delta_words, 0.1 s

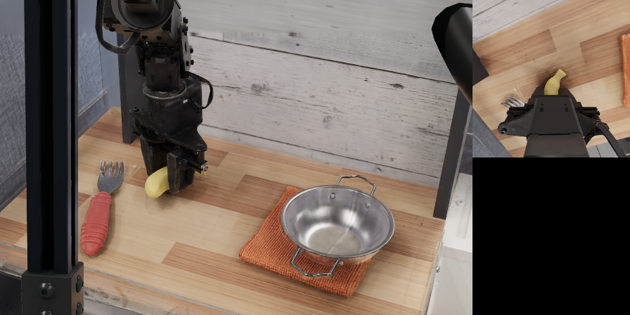R -66 416 573, 0 100 1, 73 0 -68, 19. Camera 437, 0 57 82, 100 0 0

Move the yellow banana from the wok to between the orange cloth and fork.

R down 1 tipaway 0 open 13
